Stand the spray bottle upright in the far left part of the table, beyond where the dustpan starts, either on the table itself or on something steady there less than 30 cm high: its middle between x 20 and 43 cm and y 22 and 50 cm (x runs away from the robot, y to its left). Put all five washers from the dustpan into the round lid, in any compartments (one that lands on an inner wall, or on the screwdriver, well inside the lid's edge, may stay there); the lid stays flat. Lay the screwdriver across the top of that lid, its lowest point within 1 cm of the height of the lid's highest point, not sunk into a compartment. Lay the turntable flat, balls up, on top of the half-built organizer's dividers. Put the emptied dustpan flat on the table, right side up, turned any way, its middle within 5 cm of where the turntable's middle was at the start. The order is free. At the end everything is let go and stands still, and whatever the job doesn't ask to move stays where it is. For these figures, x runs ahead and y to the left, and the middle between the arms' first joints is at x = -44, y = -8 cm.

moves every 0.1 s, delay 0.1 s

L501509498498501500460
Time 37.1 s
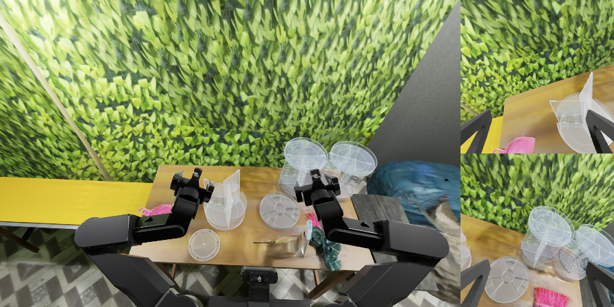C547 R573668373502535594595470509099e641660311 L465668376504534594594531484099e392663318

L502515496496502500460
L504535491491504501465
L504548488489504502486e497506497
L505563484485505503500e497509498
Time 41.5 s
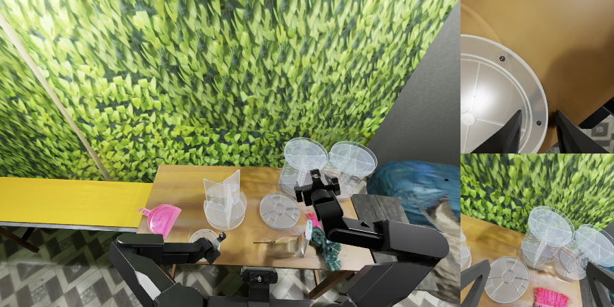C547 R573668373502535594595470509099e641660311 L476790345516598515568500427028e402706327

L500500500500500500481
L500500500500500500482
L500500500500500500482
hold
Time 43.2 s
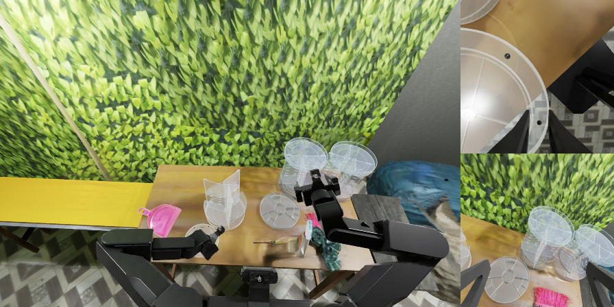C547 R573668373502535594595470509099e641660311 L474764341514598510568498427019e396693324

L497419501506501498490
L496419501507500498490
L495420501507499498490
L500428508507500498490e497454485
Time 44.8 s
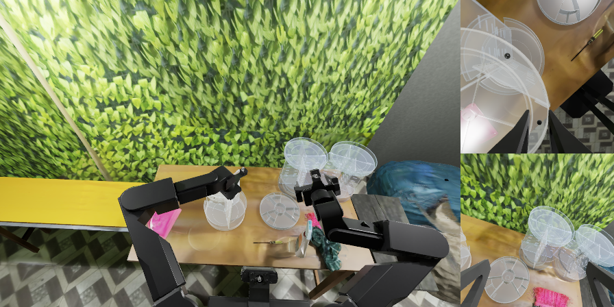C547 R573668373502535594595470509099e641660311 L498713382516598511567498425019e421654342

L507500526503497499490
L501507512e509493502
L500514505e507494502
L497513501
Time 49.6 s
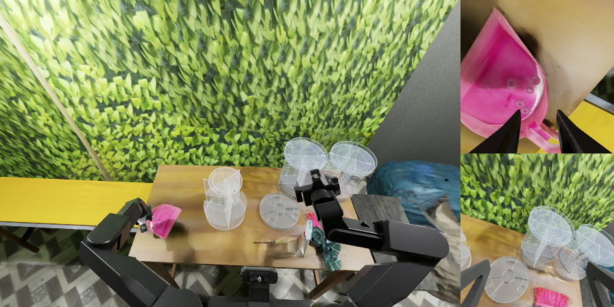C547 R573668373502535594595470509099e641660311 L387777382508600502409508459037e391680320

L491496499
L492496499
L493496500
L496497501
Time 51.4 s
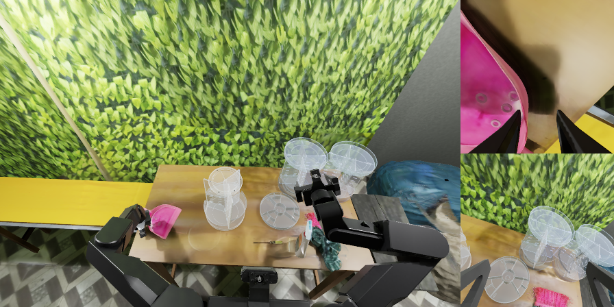C547 R573668373502535594595470509099e641660311 L382787380506600504410507456037e393687322

L509504502
L510505502
L509504501
L505503500
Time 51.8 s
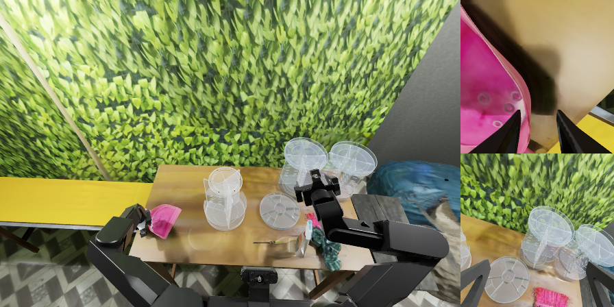C547 R573668373502535594595470509099e641660311 L383788381506600504410507457037e393688322

L502501500
L502501500
hold
L501501500500500500463
L501501500500500500463
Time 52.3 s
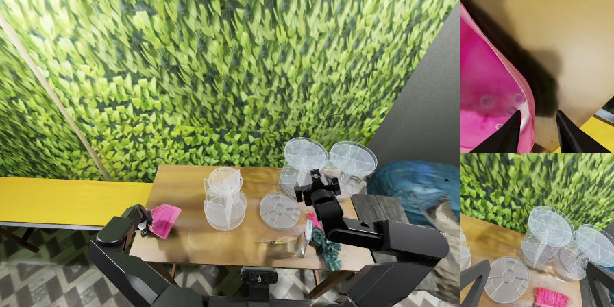C547 R573668373502535594595470509099e641660311 L384788381507600503410507457030e394688323

L500500500500500500478
hold
hold
hold
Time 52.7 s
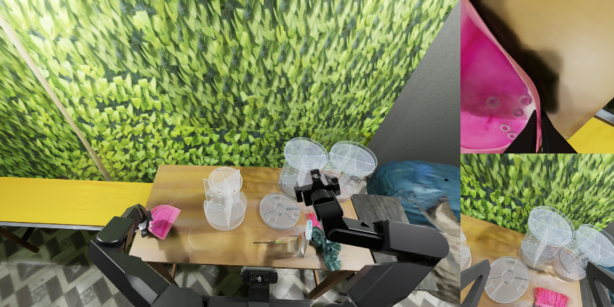C547 R573668373502535594595470509099e641660311 L384788381507600503410508457004e394688323

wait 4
L500492500
L500484500
L505480496500495499497
L505476495502489500497
L511482487502479500497
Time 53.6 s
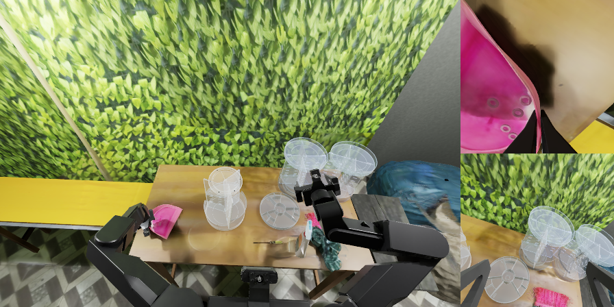C547 R573668373502535594595470509099e641660311 L387786380507600501412506453004e393686322

L522488483502473499497
L533492482502473498497
L535493482502470498497
L532496481500470499497
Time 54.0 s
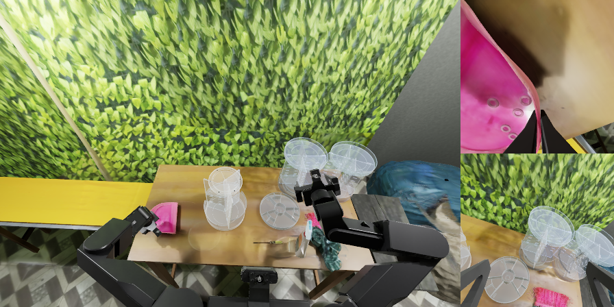C547 R573668373502535594595470509099e641660311 L397782374504600507441508420004e388684315

L530499480499470500497
L528497486501468500497
L525496489501468501497
L521498491501468502497
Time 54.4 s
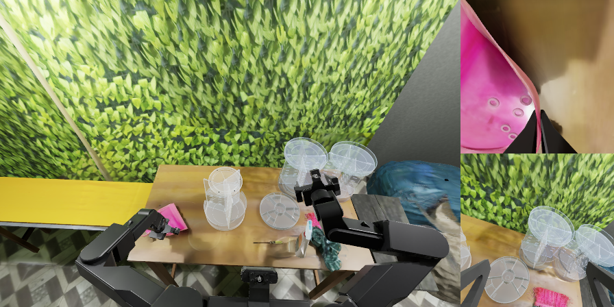C547 R573668373502535594595470509099e641660311 L413782367502600507486507401004e386689311

L522499492501468501497
L525500490500469500497
L526499491499469501497
L528499495499469500497
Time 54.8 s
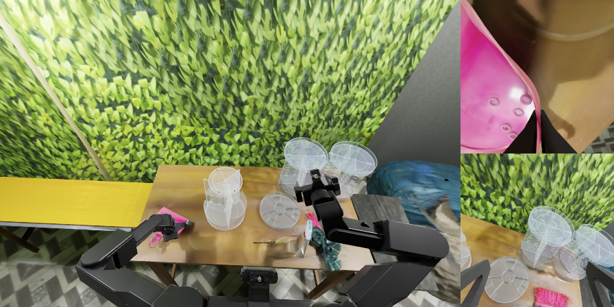C547 R573668373502535594595470509099e641660311 L423781365496600508538509408003e386693309

L531499498500470499497
L536500501501471498497
L536500502501472499497
L532500502500470499497
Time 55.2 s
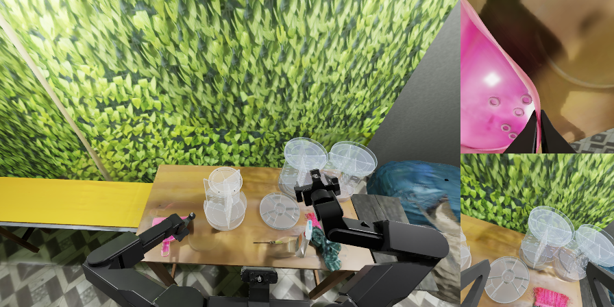C547 R573668373502535594595470509099e641660311 L433781365491599505578510439003e388699312

L531500504500470498497
L528501505500471498497
L526501506500470498497e521513524
L522503506500475499497e519508523
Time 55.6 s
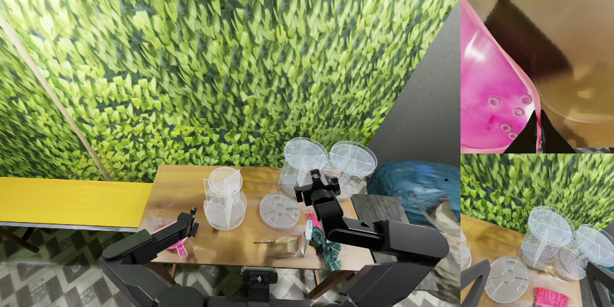C547 R573668373502535594595470509099e641660311 L443782366491600501598509484003e395707319

L515502508501482501497
L508503510502489500497
L502508508502495500497
L497511504500497501497e504500504
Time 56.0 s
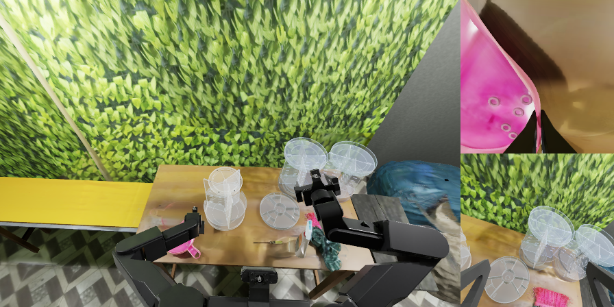C547 R573668373502535594595470509099e641660311 L450784368492600500599508506003e401711324

L497516499e504501504
L495509501
L496503501
L498500501
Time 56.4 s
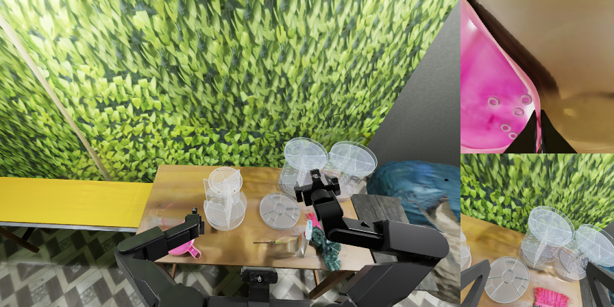C547 R573668373502535594595470509099e641660311 L450788368492600499599508508003e402712325

L498500502
L498500502500500501527
L497500502500500501527
L498501500500500501520
hold
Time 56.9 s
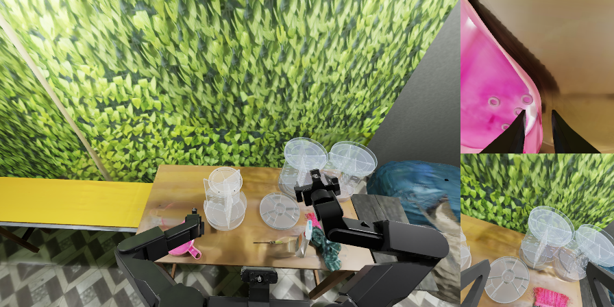C547 R573668373502535594595470509099e641660311 L449789368491600498599509508027e402712325

hold
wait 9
L501488499
L502477497
L506464494503502498540
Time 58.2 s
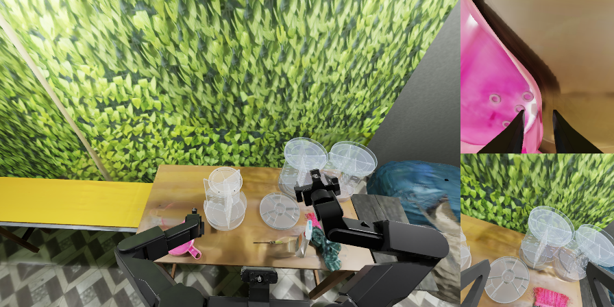C547 R573668373502535594595470509099e641660311 L450787367491600497599509508029e402711325

L506457489506504498540
L514462477513511495526
L525469470520518491507e478492474
L538475454523524487500e477502466
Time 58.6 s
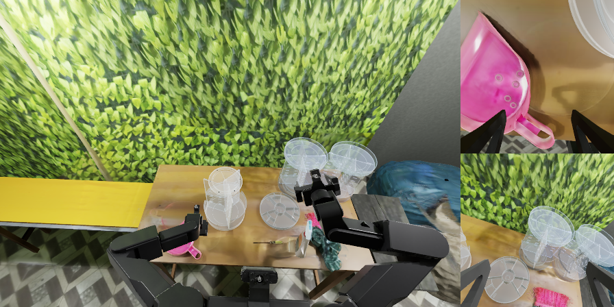C547 R573668373502535594595470509099e641660311 L456771365497599515600503498068e397705323

L541478444524527487500
L545479440524528486500
L545477443525528486500
L549483445523527487500
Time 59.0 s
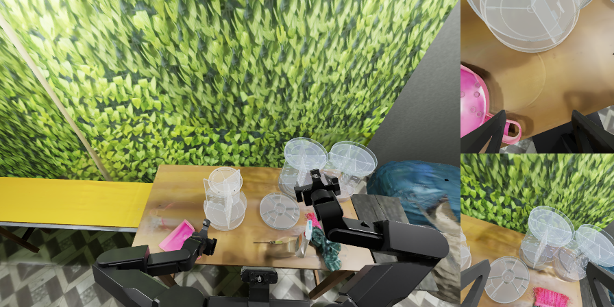C547 R573668373502535594595470509099e641660311 L474759349529581551591493459069e391708312

L554487450521525487500
L563492464517523486500
L571496475515521486500
L573498493514516487500
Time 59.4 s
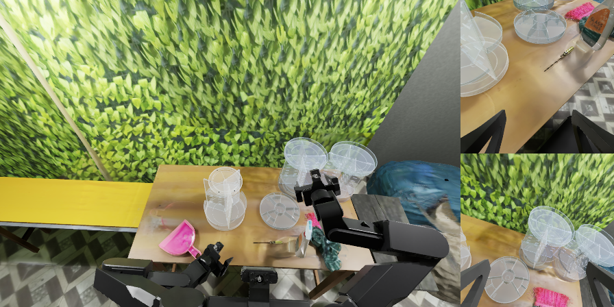C547 R573668373502535594595470509099e641660311 L497750335563549559569497428069e395717311

L570508502508513489500
L570508514508510490500
L567508522508507491500e554532525
L568505527508506491500e555525524
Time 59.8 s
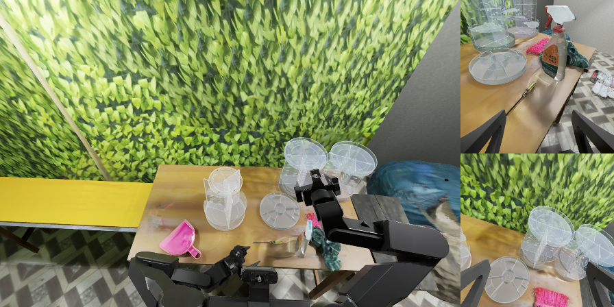C547 R573668373502535594595470509099e641660311 L528749333582527550552497415069e415733322

L566505531507505491500
L561505529507505492500
L555505530507503493500
L538506524505501495500
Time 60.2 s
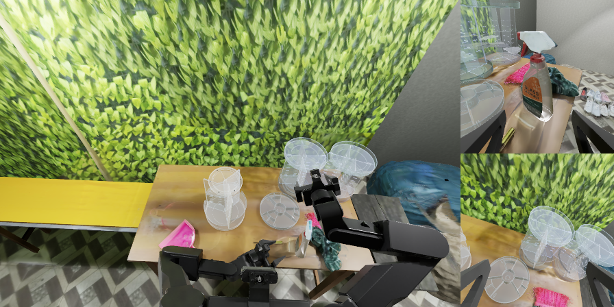C547 R573668373502535594595470509099e641660311 L555749340591509541542498409069e436741330

L525505518503500498500
L509504512
L502501509
L499499505
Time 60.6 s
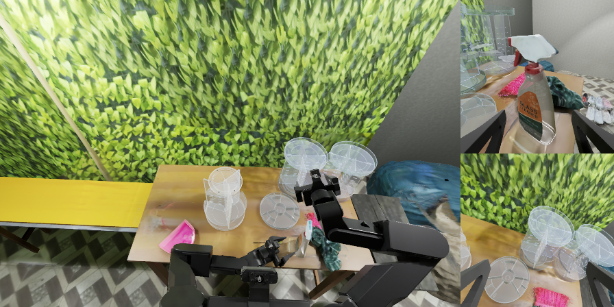C547 R573668373502535594595470509099e641660311 L565751344592505540540500408069e446742333

L499499505
L499499505
L499500503
hold
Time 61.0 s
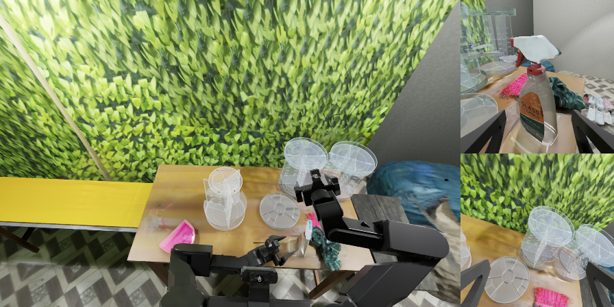C547 R573668373502535594595470509099e641660311 L564751345591504540540500409069e446742333

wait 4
L510501505
L520501510
L532499514
L536498518
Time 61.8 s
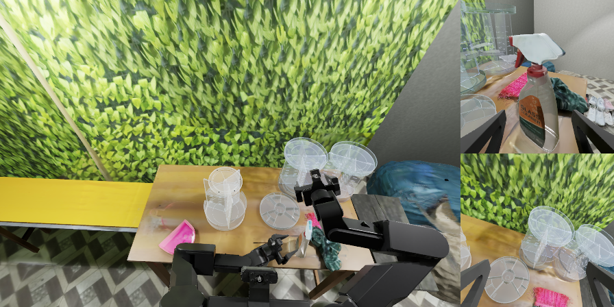C547 R573668373502535594595470509099e641660311 L570752347591505541541499409069e450742334

L534501519
L530502518
L524503515
L522501514
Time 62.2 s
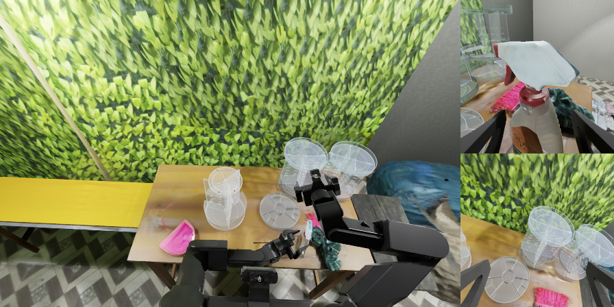C547 R573668373502535594595470509099e641660311 L583752353591504540540500409069e463741337

L512501509
L504500504
hold
hold
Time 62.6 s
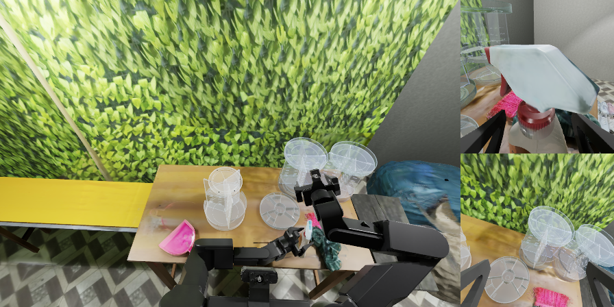C547 R573668373502535594595470509099e641660311 L587752355591504541541500409069e468741337

hold
L500500501500500500460
L500500500500500500460
L500500500500500500460
L500500500500500500460
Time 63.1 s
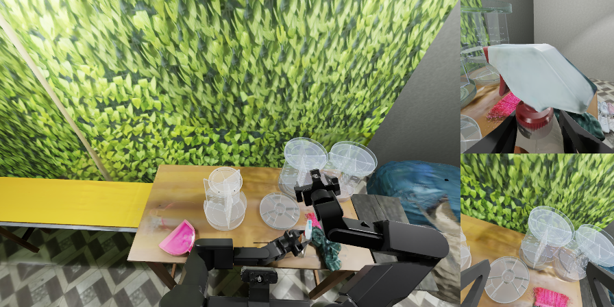C547 R573668373502535594595470509099e641660311 L587752355591504541541500409043e468741337

L500499500500500500460
L500499500500500500460
L500499500
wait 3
L496489500
L493479500
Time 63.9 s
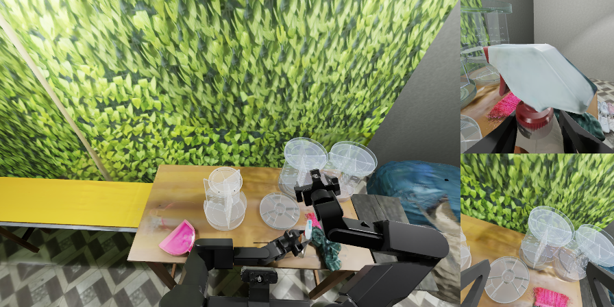C547 R573668373502535594595470509099e641660311 L587752355591504541541500409043e468740338

L484463498
L474459500501499498490
L453469498501496498490
L439480492501494499490
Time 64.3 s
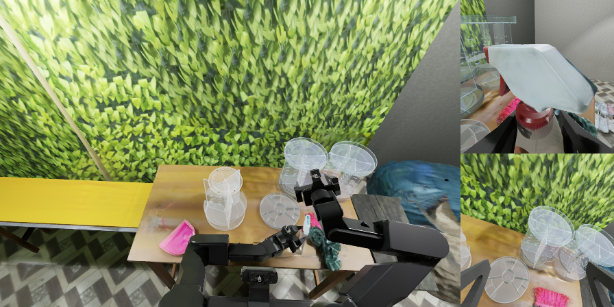C547 R573668373502535594595470509099e641660311 L583741356591505541541500409043e463737340

L426493488500492500490
L422497486499492499490
L422502481498493498490
L421501483498492499490
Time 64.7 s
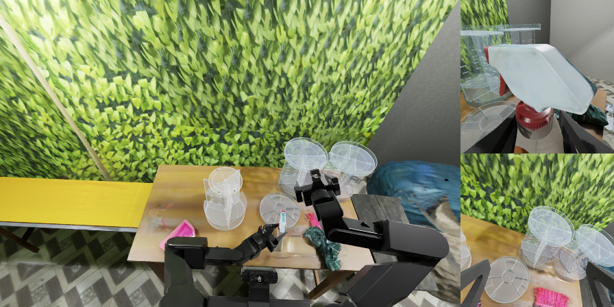C547 R573668373502535594595470509099e641660311 L556735356585504552552502415043e440735337

L420500485498491499490
L421498485499491499490
L421501486499490500490
L421501487499490500490
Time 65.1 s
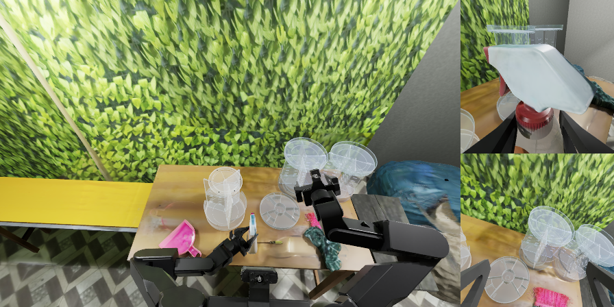C547 R573668373502535594595470509099e641660311 L520735353577503564564501423042e409728320

L421503488498490500490
L420502490498490501490
L421502498498489502490
L421502506499487502490
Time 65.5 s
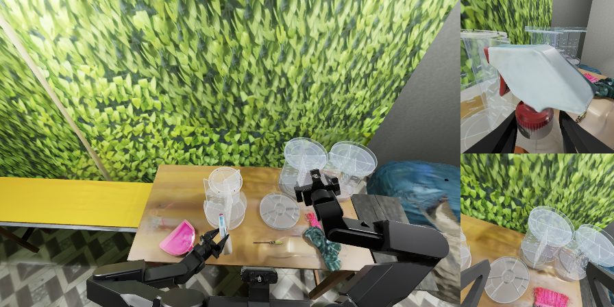C547 R573668373502535594595470509099e641660311 L488734352567502575575499433042e386711300

L424503519500485503490
L424508529498483504490
L429506541499481503490
L433504549501481504490
